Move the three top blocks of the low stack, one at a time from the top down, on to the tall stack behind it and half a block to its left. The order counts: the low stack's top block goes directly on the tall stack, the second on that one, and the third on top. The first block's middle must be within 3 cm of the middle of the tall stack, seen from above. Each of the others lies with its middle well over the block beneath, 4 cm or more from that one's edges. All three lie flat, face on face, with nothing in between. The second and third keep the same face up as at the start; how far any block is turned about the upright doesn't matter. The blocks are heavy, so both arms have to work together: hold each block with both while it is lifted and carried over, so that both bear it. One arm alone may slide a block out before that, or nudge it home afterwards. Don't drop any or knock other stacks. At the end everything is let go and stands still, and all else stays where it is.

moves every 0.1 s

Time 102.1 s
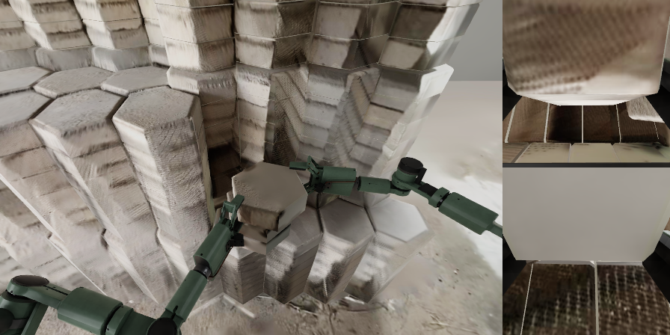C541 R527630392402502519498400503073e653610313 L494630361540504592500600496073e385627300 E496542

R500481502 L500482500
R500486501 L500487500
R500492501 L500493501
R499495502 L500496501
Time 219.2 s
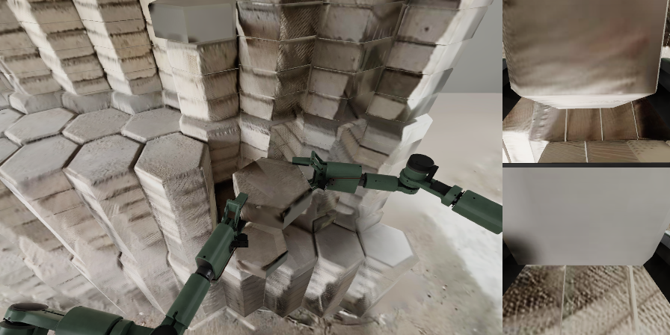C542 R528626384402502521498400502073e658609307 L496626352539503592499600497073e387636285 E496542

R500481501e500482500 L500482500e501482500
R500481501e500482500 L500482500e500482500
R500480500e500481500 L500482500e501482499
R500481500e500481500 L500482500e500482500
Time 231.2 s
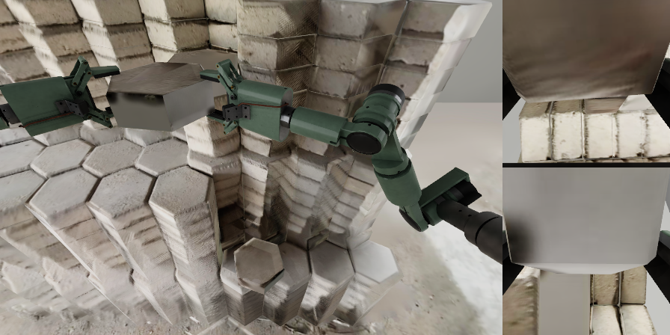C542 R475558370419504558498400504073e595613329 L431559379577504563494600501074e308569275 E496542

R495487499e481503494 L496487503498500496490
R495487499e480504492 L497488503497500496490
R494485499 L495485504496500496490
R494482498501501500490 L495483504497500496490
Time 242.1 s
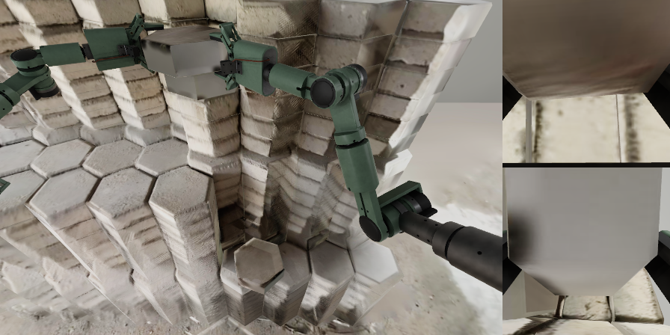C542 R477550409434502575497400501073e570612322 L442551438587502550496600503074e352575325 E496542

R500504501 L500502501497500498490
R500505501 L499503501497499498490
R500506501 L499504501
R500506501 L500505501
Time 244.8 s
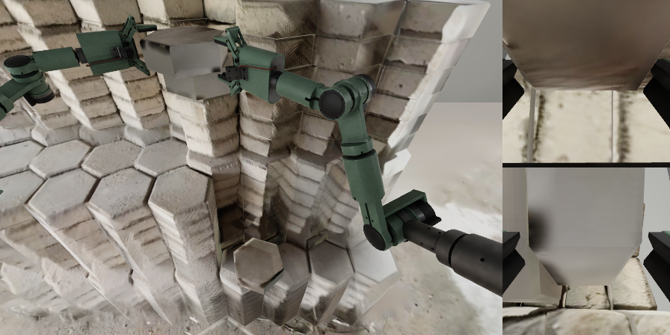C542 R480551404433500574500400499074e573616319 L438551435586500550501600500074e347578321 E496542

R507500488 L491500490
R506500487 L492500489
R505499488 L494498488
R505500489 L494498489
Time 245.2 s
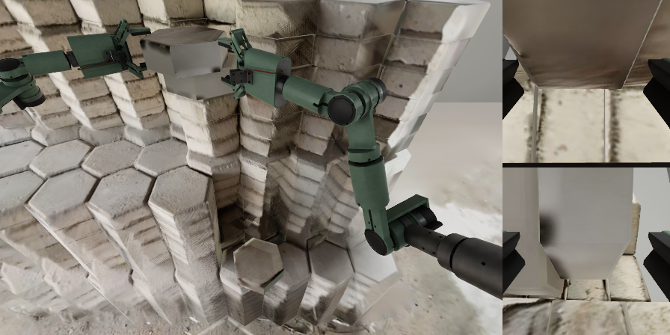C542 R483551399433500574500400499074e574618318 L435552430587500550500600500074e343579318 E496542

R504500489 L494499491
R503500490e506501501 L495499492
R502499495e506500503 L498498495
R503500496 L498498495
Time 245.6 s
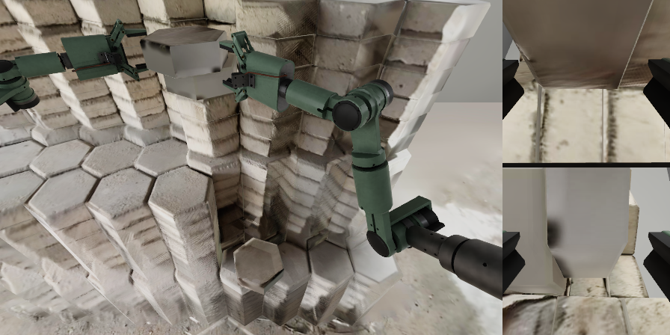C542 R484551395433500574500400499074e575619317 L433552428586500550500600500074e340580315 E496542

R503500493 L497498493
R502499493 L496499494
R502499494 L497499494
R502500495 L498498494
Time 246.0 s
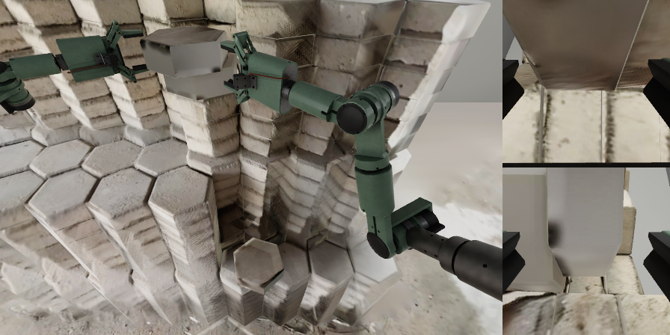C542 R485551393433500574500400499074e575620317 L432552425586500550500600500074e337580313 E496542

R502500495 L498498495
R502500495 L498499496
R501500496 L498499496
R502500496 L498498496
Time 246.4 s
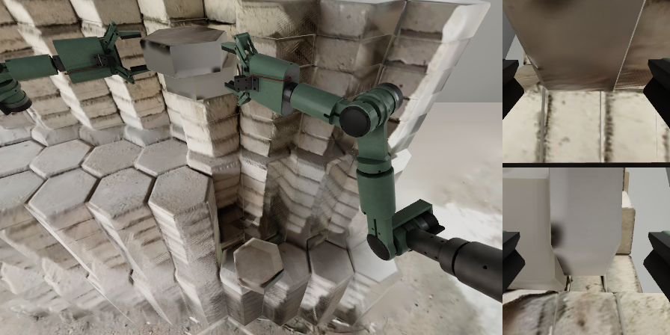C542 R485551391433500574500400499074e575620316 L431552423586500550500600500074e336580312 E496542

R502500496e505500502 L498498496
R501500496e505499503 L498499496
R502499496 L498498496
R502499496 L498498496
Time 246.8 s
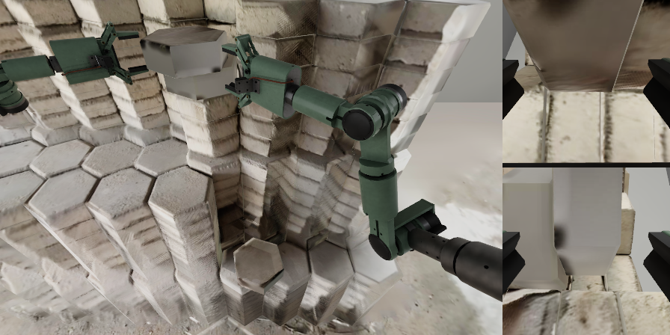C542 R486551389433500574500400499074e576621316 L430552422586501550500600500074e334581310 E496542

R501499496 L498499496
R501500496 L499499496
R502500497 L499498496
R502500497 L498498497
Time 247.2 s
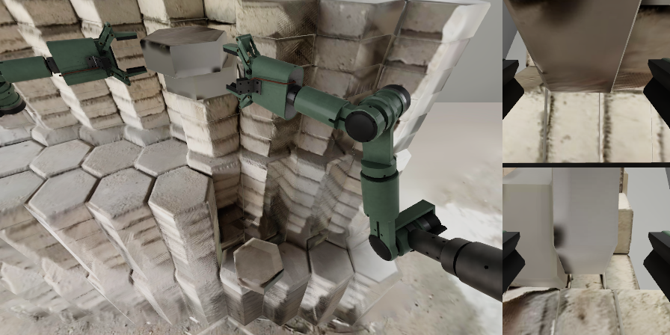C542 R487551387433500574500400499074e576621316 L429552420586501550500600500074e333581309 E496542

R501499498 L499498498
hold
hold
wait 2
L500499498500500501500e499498499
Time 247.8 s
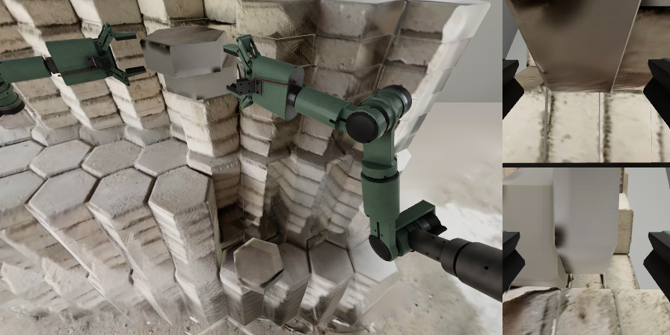C542 R487551387433500574500400499074e576621316 L429552420586501550499600500074e332581308 E496542

L501501492502500503500e495499495
L502502484506499505500e489500488
L503503476509499507500e484501481
L504503468510499509500e481500477
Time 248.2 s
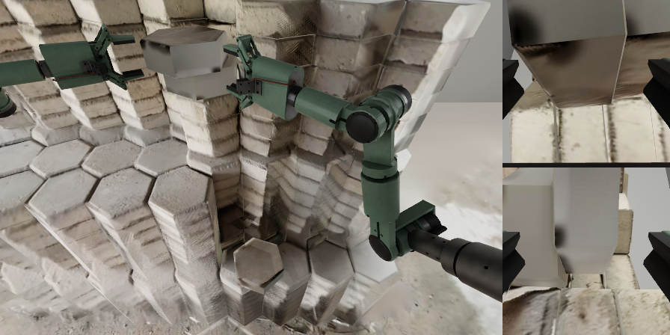C542 R487551387433500574500400499074e576621316 L431553411586503551491599510074e327581303 E496542

L506502461512499510500e478498473
L510500454514500510500e477496470
L512499449514500510500e478494469
L515498445515501510500e479492469
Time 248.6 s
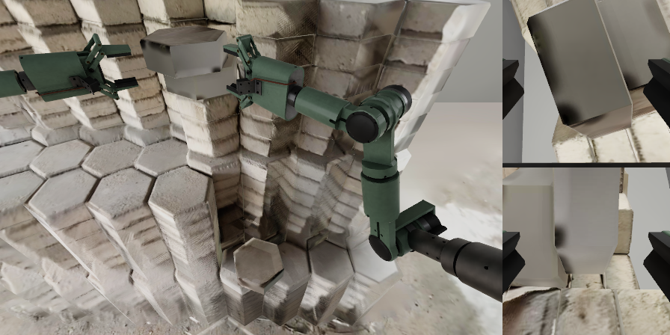C542 R487551387433500574500400499074e576621316 L435552390585504552477592531074e318579291 E496542

L518497442515502509500e481489470
L517496443513502508500e483488472
L516496447512503507500e486488476
L515496454510503505500e489489480
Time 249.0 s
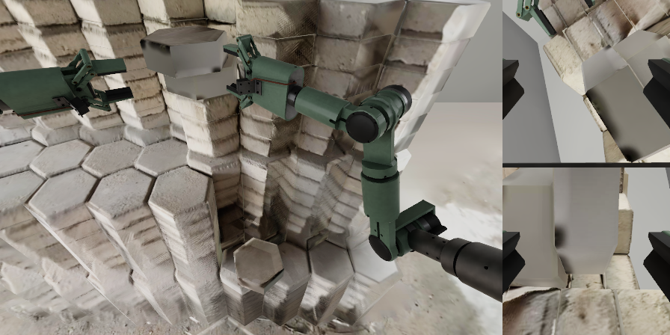C542 R487551387433500574500400499074e576621316 L442551366587503549469581550074e311575280 E496542

L511497465507502503500e492491485
L506498479504501502500e495494491
L502499492e498498497
hold
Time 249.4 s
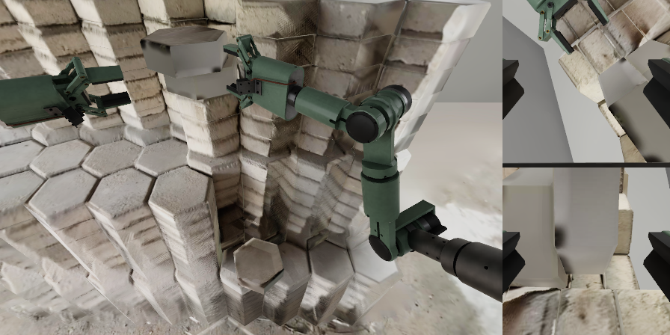C542 R487551387433500574500400499074e576621316 L444550358588502548468578554074e309573276 E496542

hold
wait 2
L501503503e502507502
L503513509498499497500e506517504
L506526516496498494500e510528505
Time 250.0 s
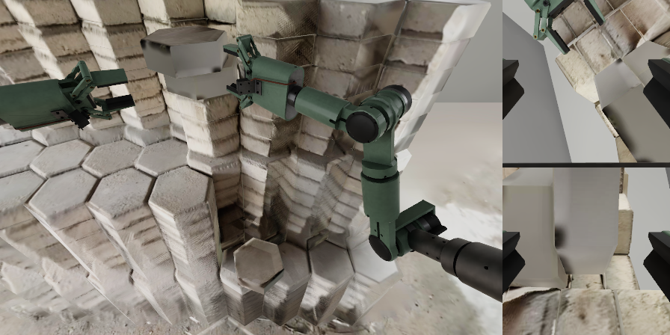C542 R487551387433500574500400499074e576621316 L445554361587500549470580553074e311579277 E496542

L510542521494497493500e516539506
L515556523492495492500e523550504
L520568520491494491500e530560498
L524580515490493490500e537566490
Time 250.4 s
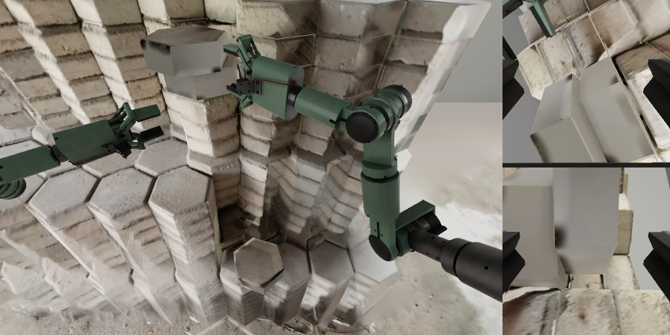C542 R487551387433500574500400499074e576621316 L452579370583496556476588541074e322601277 E496542

L530588506488492490500e544569480
L536593495485491490500e551568471
L541592483487490492500e557564460
L545587472485490491500e562558451
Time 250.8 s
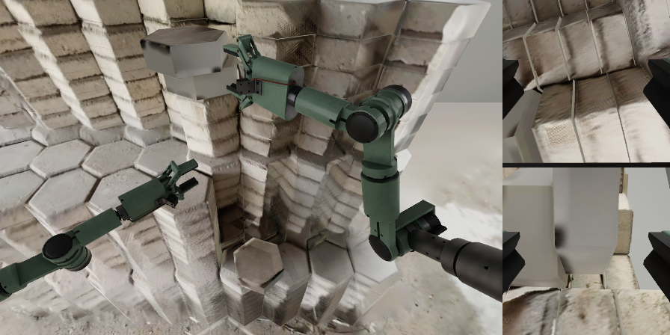C542 R487551387433500574500400499074e576621316 L468619367573498568484597520074e344629263 E496542

L548577463487490493500e565548446
L549565458488490494500e566537443
L547551456489491495500e564526444
L543538458490492496500e560516448
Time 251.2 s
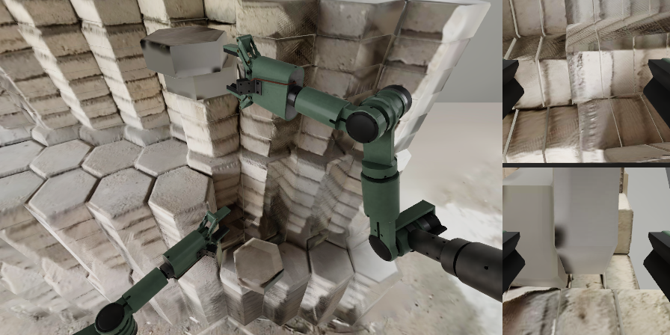C542 R487551387433500574500400499074e576621316 L488645349563506578490600501074e370644240 E496542

L539526462491492497500e554508454
L532516469493493497500e545503463
L523508478495496498500e533500474
L513504488497498499500e518499485
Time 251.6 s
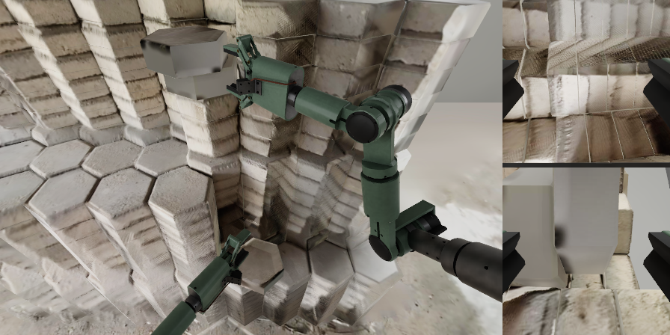C542 R487551387433500574500400499074e576621316 L500651337557511582493599491074e387646225 E496542

L505501496e507499495
hold
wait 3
R504508503500502500500e505505497
R514528511498506502500e516516487
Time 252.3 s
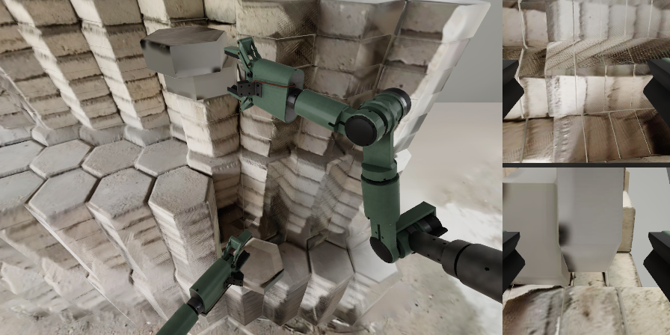C542 R488554388435500576501400500074e579624314 L500652336556512582493599491074e388646224 E496542

R525552516495511503500e528529475
R534570514495513503500e538536464
R538577504496513503500e545538455
R537576493497511502500e545533450
